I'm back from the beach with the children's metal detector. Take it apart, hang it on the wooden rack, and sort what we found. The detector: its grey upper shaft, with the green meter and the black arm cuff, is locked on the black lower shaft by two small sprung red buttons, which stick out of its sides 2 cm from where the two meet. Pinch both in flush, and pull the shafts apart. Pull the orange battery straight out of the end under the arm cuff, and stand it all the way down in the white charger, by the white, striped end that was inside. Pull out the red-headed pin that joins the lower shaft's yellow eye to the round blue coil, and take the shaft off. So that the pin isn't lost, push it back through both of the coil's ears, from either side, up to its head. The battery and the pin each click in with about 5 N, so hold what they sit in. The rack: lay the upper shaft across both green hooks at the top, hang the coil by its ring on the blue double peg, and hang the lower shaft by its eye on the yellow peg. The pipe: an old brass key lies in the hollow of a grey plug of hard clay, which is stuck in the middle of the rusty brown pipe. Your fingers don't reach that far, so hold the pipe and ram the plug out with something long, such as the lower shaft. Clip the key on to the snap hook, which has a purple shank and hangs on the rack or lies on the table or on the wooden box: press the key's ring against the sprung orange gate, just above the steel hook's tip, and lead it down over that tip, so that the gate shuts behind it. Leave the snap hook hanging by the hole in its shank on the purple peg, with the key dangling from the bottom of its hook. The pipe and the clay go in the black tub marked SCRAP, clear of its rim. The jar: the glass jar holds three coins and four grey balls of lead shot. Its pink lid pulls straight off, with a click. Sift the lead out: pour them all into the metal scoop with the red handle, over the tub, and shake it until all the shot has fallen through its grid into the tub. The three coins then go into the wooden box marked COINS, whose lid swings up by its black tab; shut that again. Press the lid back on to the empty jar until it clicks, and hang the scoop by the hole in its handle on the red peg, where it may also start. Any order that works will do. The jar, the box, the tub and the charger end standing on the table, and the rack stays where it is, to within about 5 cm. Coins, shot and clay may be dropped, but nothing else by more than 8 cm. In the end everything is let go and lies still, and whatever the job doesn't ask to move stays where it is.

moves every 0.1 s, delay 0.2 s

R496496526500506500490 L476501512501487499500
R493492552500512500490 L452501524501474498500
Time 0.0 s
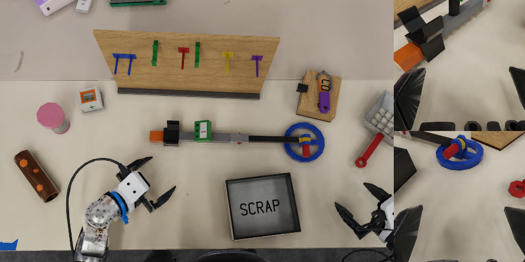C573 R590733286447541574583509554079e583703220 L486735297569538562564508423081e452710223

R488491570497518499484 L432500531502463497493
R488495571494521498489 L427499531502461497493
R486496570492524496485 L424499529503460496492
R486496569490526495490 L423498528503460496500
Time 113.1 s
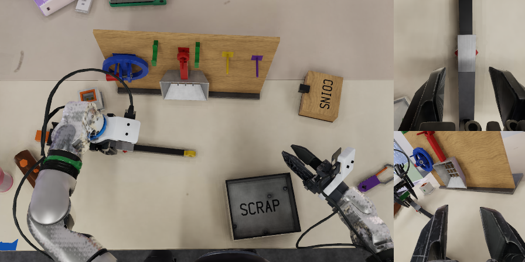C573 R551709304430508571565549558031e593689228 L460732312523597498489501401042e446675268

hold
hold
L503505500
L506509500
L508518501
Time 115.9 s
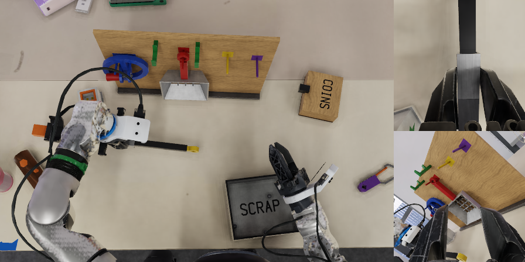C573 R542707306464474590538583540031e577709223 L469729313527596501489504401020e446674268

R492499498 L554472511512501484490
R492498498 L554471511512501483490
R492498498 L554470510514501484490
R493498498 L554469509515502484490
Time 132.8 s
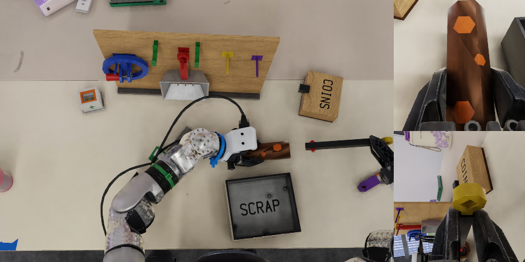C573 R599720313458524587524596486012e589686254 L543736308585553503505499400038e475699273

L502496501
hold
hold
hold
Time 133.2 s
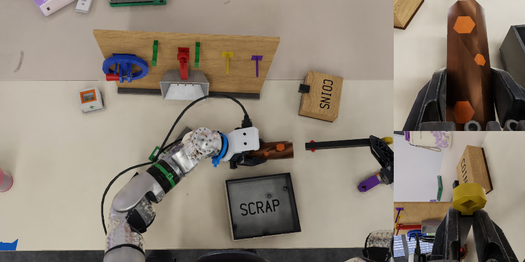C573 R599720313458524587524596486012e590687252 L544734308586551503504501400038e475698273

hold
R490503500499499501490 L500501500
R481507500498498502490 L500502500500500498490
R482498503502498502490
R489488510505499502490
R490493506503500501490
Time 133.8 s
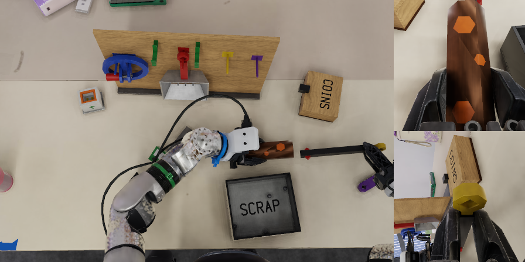C573 R595724312456527586524596483012e591689246 L544735309586550504504502400038e475699273

R485500502
R478500502503500501490
R476497505504500502490e492524481
R472496504504499503490e489526484 L503497499
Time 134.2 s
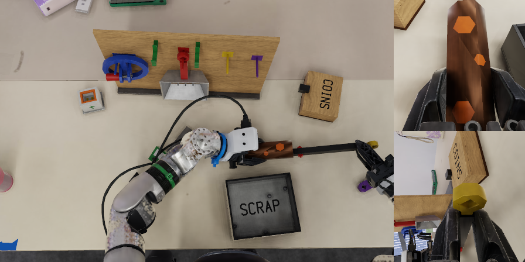C573 R592725312457528586525595481012e591692242 L543736309586551504505501400038e475699273

R469496502503497503490 L507495496
R465497499503495502490 L510494493500503498490
R459500499502494504490 L511494492500504497490
R455501497502493506490e481525491 L513492491500505496490
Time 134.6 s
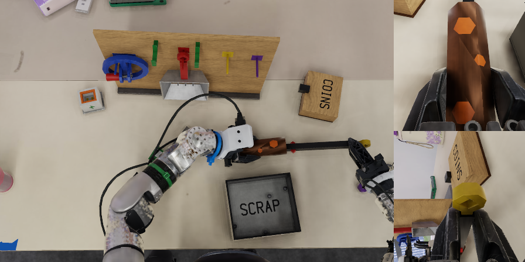C573 R587726313463527589526595482012e587701236 L540737311584554507508501400038e475699273

R458502497501494505490e478526494 L513492491500505496490
R478502499 L502498499
R481501499501501497490
R479503499
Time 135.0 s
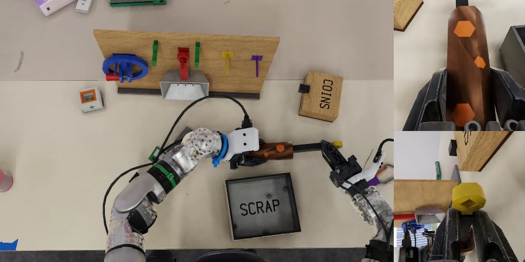C573 R573728312455524586521596484012e582707233 L544735308587550503503501400038e476699273

R478503499e478517496
R480503499e477517499
R480503499
R484502499 L502498499
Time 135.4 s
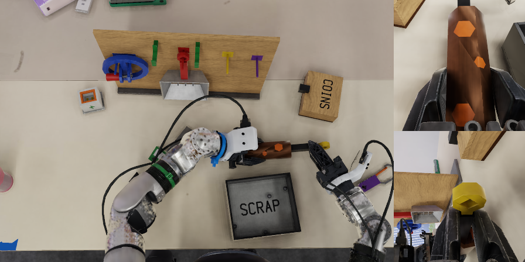C573 R565730312456524586521596484012e576711232 L543735309586551504504501400038e475699273

R484502499
R489502499
R494502499e492504500
R516497499e505497506
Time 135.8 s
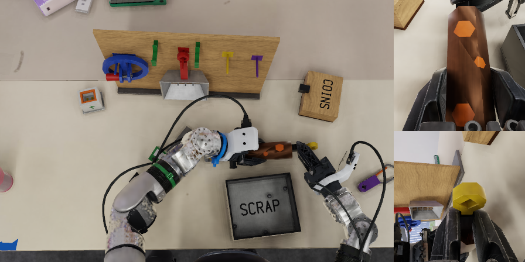C573 R561730312456524586522596485012e572714232 L544735308586551503503501400038e475699273

R536492499
R551489500
R553488500
R552488500
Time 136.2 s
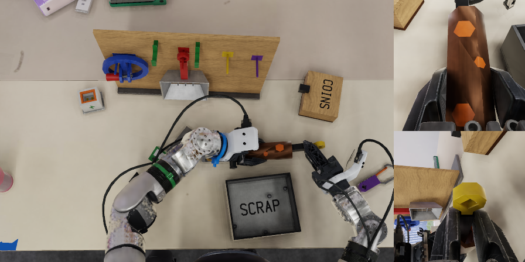C573 R570728313456525586525596485012e576711235 L544735308586550503503501400038e475699273

R552489499
R552491499
R552492498
R534498497 L499503499
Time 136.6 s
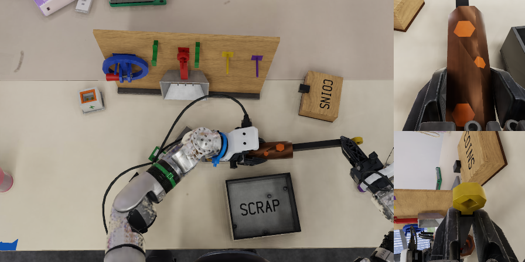C573 R591721315455523586524596486012e587697244 L544734309587549504503502400038e475699273

R518508491496502501490 L499504498
R503520487493500500490
R500507495
R500504497
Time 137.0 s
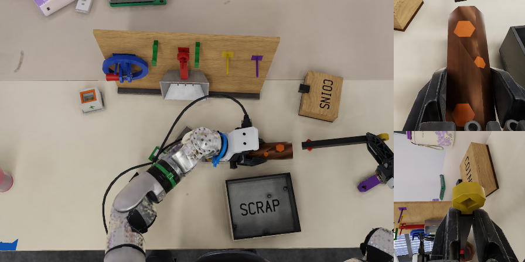C573 R597721314456523587522596485012e589688252 L544734308586550503503500400038e476699273

hold
hold
hold
hold
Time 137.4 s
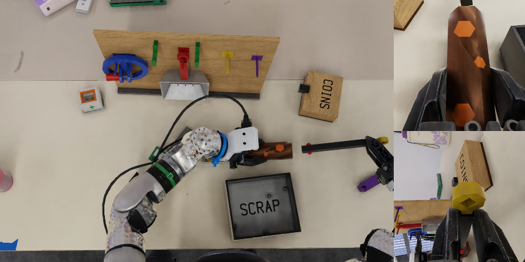C573 R597722313456525586523596484012e589688252 L544735308586550503503500400038e475698273

L501483497
L502465494
L503461484499500500490
L505467477499499500490
L503477473498499501490
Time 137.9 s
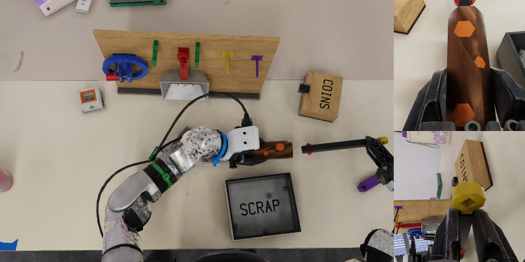C573 R597722313456525586523596484012e589688252 L544727307586551504504502400038e472697273

L502479473498499502490
L499487458498497504490
L496496442498495507490
L491508431499495509490
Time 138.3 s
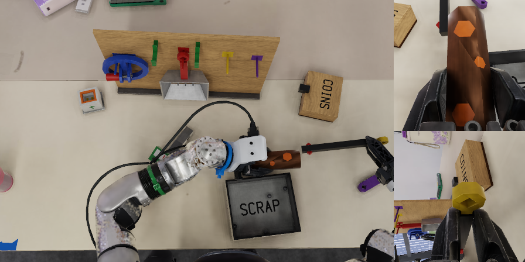C573 R597722313456524586523596484012e589688252 L545721294583555506507500400038e468699271

L487515432500495511490
L490511456501498508490
L495504480501500504490
L497501498e502504496
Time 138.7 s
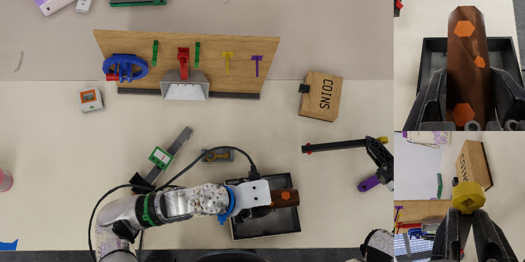C573 R597722313456524586523596484012e589688252 L543725274578563508512498401038e468704266

L499501498e502504496
hold
hold
hold
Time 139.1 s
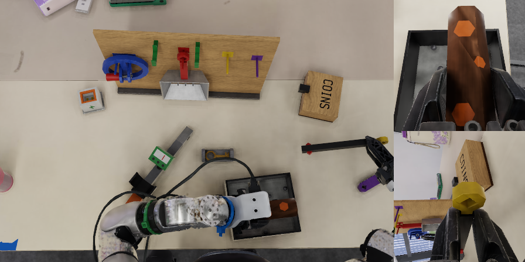C573 R597722313456524586523596484012e589688252 L542725274577564509512500401038e469706264

hold
L501511500500500502490
L502522501500499503490
L502530501499499503490
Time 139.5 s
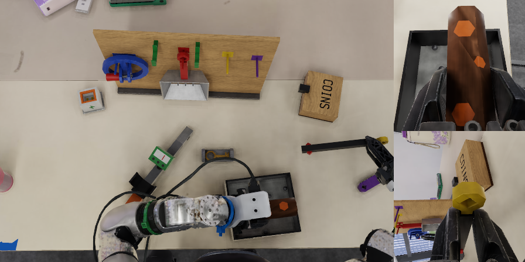C573 R597722313456524586522596484012e589688252 L542727274576564510512500401038e468706264

L501532501
L500524501
L500517500
L500508500
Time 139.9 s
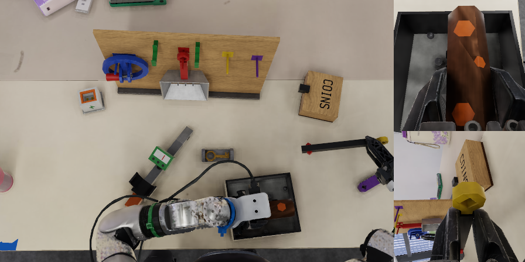C573 R597722313456524586522596484012e589688252 L542736275574566510513500401038e467707262

L500504500
L500502500500500500514
L500501500500500500514
L500501500500500500513
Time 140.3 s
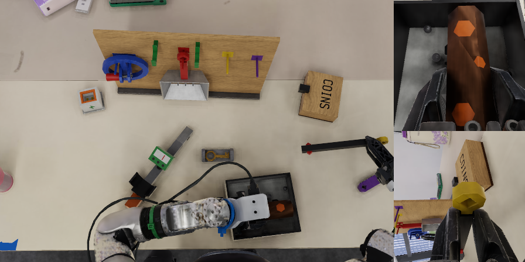C573 R597722313456524586522596484012e589688252 L542737275575566510513500401038e467707262

L498503499
L498502499
L499502499
hold
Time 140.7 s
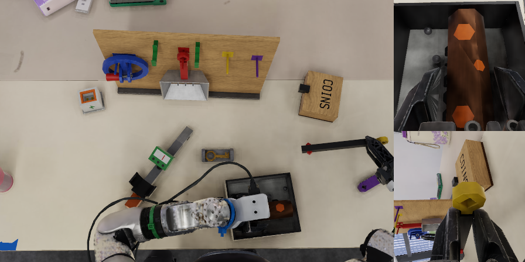C573 R597722313456524586522596484012e589689252 L543737275575565510513500401051e466707262

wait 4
R477496513502492496490 L494483499
R455492526503484492490 L489466499
R437484533506480489490 L476459504500502502494
R435481533507481487490 L465465512499504504494
R433478529509484486490 L451480521498505508485
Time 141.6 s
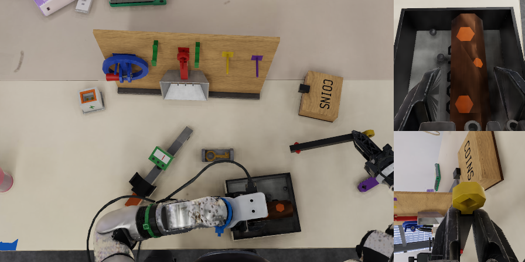C573 R585721319446527580532594489012e587692252 L539729276574566511513501401049e463704263

R434478527509486485490 L444489525498505510488
R432476523510489484490 L440493526498504512489
R432476520510491482490 L441493526499503513494
R431476514510493480490 L463495517499501508500
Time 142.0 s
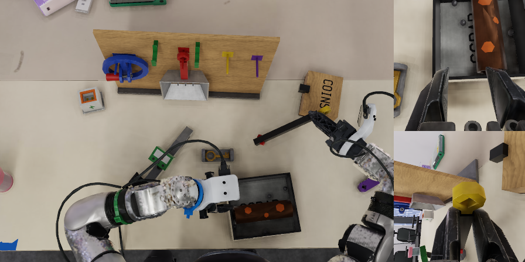C573 R561717328437532571548588503012e580699256 L518725284564577506509500400033e452693266

R431475511511495478490 L485497509
R433476505511497473490 L500497503
R436475502512499470490 L500497504
R449473501515503464490 L500497504
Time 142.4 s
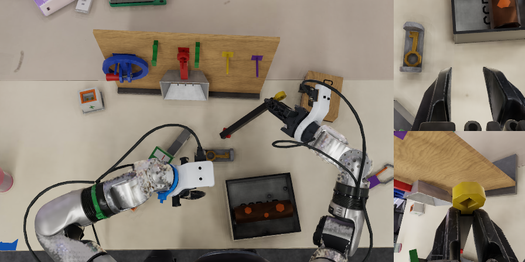C573 R534710332443542570571568517012e568704262 L509724287558581503507499400030e446685265

R459472501518505459490 L500498504
R473470505520511454490 L500498503
R480468508521515453490 L500498503
R489479506515511469490 L500498502
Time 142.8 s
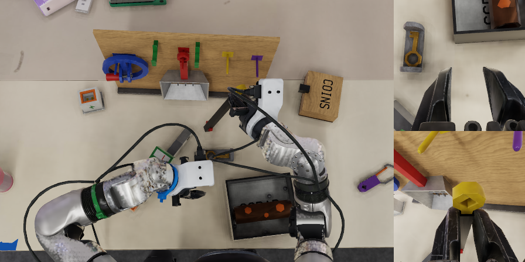C573 R521701332465548580593531522012e558703268 L509724287559581504508499400030e446685265

R497490504508506484490
R502497502503503495490
R500495502502501498490
R499495501
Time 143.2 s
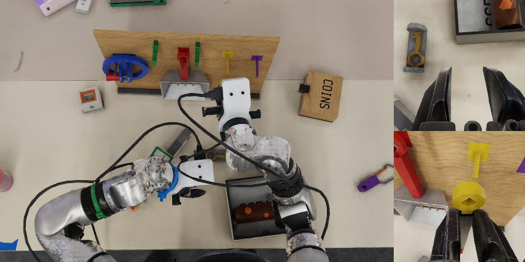C573 R519697334485545588599504515012e552700273 L509724288559581504508500400030e446685265

R498495501
R499496501
R499497501
hold
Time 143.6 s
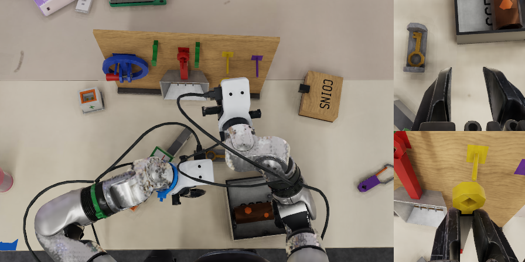C573 R518696334485544589599503515012e552700273 L509724288559581504508500400030e446685265

hold
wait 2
R502501504
R504503508500499499490
R504503508
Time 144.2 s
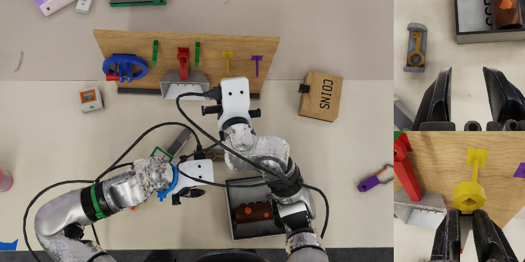C573 R519696335485543589599502515012e552699273 L509724288559581504508500400030e446685265

R503502504
R500501509
R501501516
R503503523
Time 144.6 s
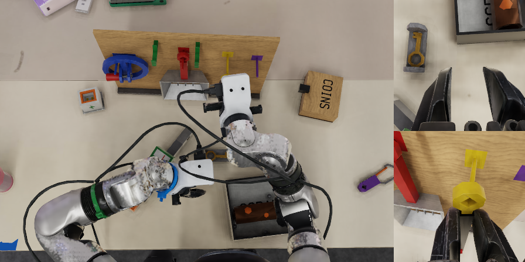C573 R519696337485543589599501516012e553698274 L509724288559581504508500400030e446685265

R503506525
R503506518
R502503509
R504500503
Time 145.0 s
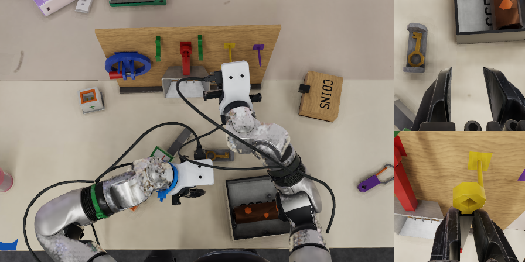C573 R519698344484544588599501517012e553695276 L509724288559581504508500400030e446685265

R504498502
R504498502
R504498502
R504499502
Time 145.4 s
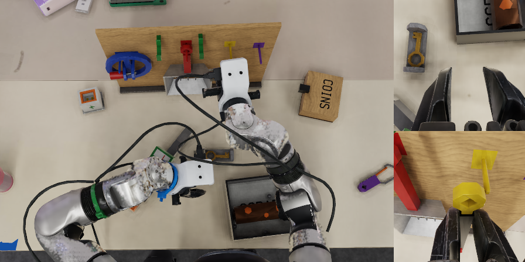C573 R518698344484544588599501517012e553695276 L509724288559581504508500400030e446685265

R504499501
R504499501
R504499501
R504499501
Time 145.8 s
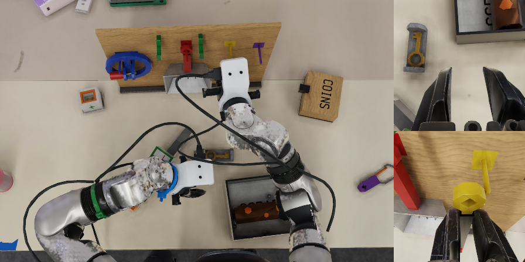C573 R518698344484544588598502517012e553695276 L509724288559581504508500400030e446685265

R503499501
R503499501
R503499501
R503499501
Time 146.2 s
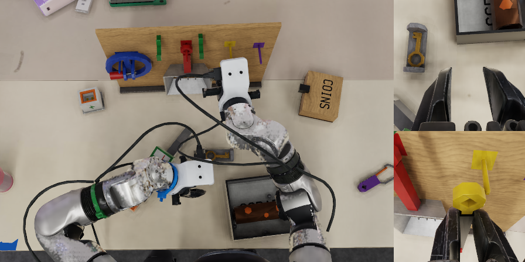C573 R519698344484544588599502517012e553695276 L509724288559581504508500400030e446685265

R503499501
R503499501
hold
hold
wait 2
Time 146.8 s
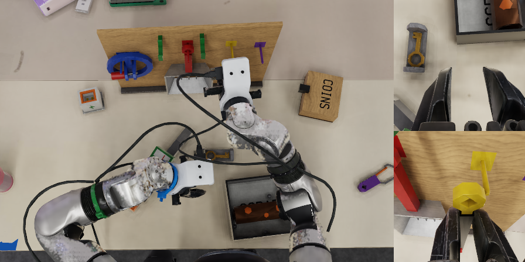C573 R519698344485544589599502516012e554695276 L509724288559581504508500400030e446685265

hold
R499500493
R499499486
R499500487
R491502490498496501490
R490502497497496502490
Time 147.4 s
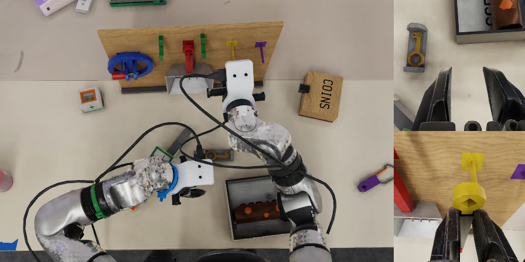C573 R524696343492542591600499509012e554696275 L509724288559581504508500400030e446685265

R499501502496501502490
R496502502496500502490
R491504499496497501490
R485505496497494501490
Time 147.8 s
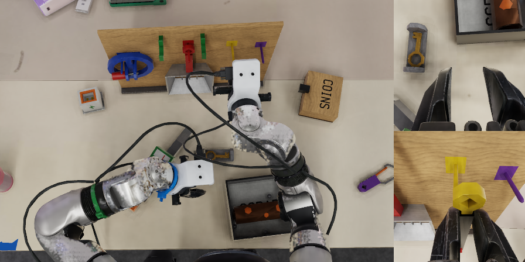C573 R527695344497542591600500504012e554696275 L509724288559581504508500400030e446685265

R484504496497493501490
R483504496498493502490
R483504495498493502490
R487504496498495501490
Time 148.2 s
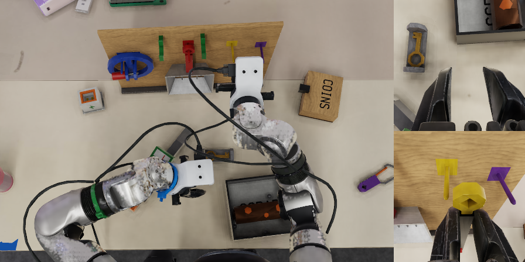C573 R526695344495544590600500505012e554695276 L509724288559581504508500400030e446685265

R490503497499496501490
R495502498
hold
hold
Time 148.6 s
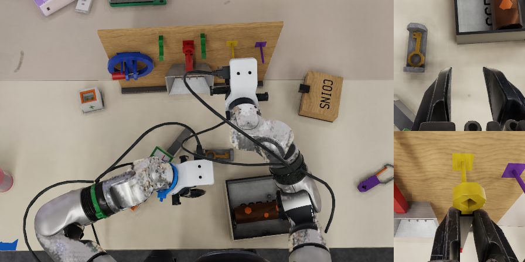C573 R523696343492545589600501509012e553695276 L509724288559581504508500400030e446685265

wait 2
R500501500
R500502500
R501502500
hold
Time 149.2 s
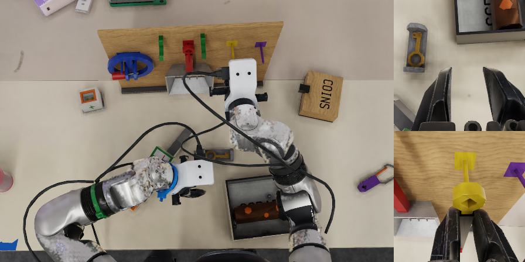C573 R523697343491545589600501509012e553695276 L509724288559581504508500400030e446685265

R500500504
R500500507
R502500510
R502499511
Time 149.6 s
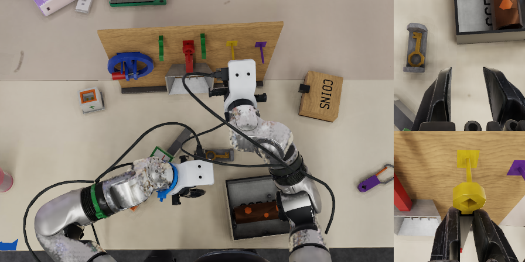C573 R522697344490545589599502510012e553695276 L509724288559581504508500400030e446685265

R502499508
R502499505
R502499502
R502499502
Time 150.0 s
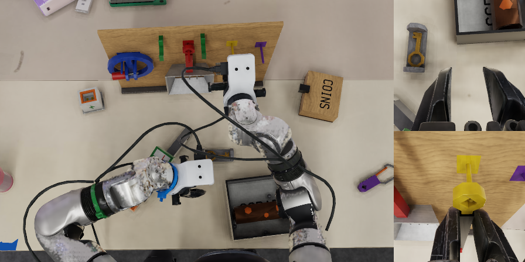C573 R522697346490545589600502510012e553694276 L509724288559581504508500400030e446685265

R502498502
R502498502
R502499501
hold
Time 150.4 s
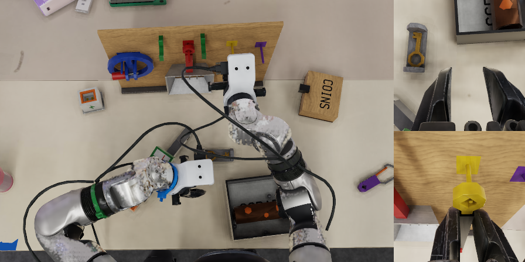C573 R523697346491545589600502510012e553694277 L509724288559581504508500400030e446685265

hold
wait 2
R500500505
R499501509
R499502513
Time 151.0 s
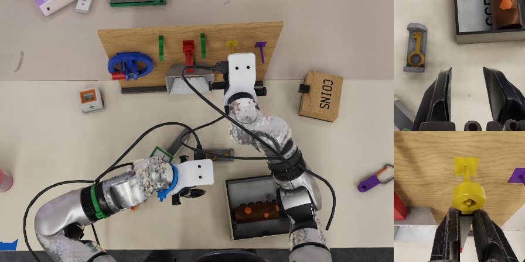C573 R523697347491545589600501510012e553693277 L509724288559581504508500400030e446685265

R499502514
R500503509
R500504504
R499502501
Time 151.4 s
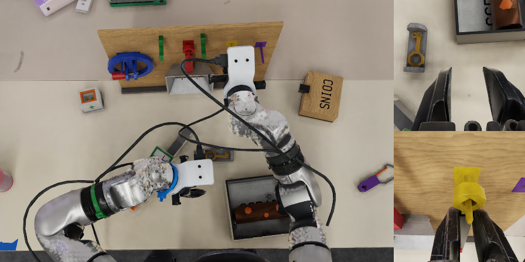C573 R523698351491545589600501509012e552691278 L509724288559581504508500400030e446685265

R500502500
R500503500499500500519
R500502500499500500519
R499502500499500500515
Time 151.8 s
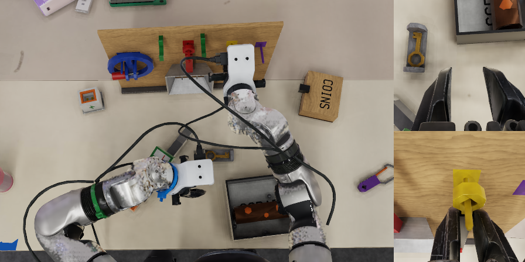C573 R523698351491545589600501509021e552691278 L509724288559581504508500400030e446685265

hold
hold
hold
hold
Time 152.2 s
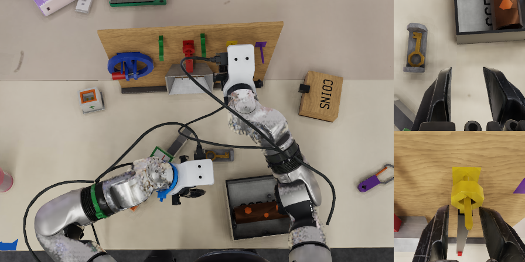C573 R523699351492545589600501509029e552691278 L509724288559581504508500400030e446685265

hold
hold
R501493485
R503486470
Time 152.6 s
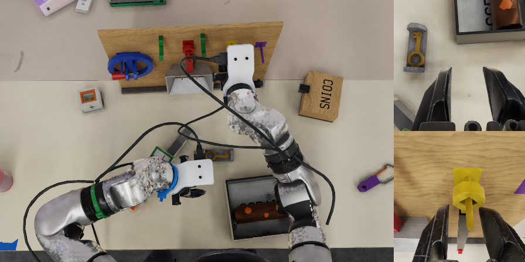C573 R523698351491545589600501509029e553692278 L509724288559581504508500400030e446685265

R515500465503490497500
R529518470506482493500
R546533477508475486505
R545533480508470483505
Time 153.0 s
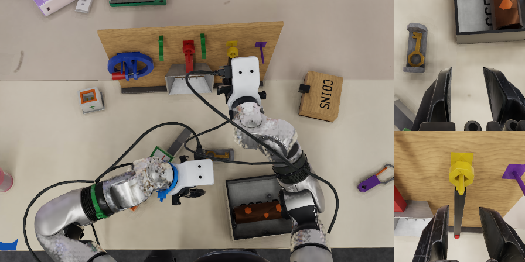C573 R530700342488545589599496516029e561695272 L509724288559581504508500400030e446685265

R552530479505468477505
R553527476503466474500
R555525470499465469500
R559526467495465466500
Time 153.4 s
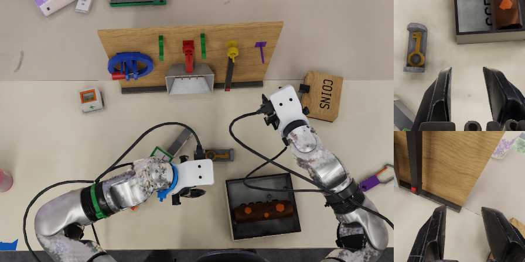C573 R550713334468547582582471549035e584692258 L509724288559581504508500400030e446685265

R560524462491465462505 L504505509498503506500
R561525459488466459505 L508510519495505512500
R562525455485467458500 L509516525494505518494
R563525453482468458500 L505520524493503521494
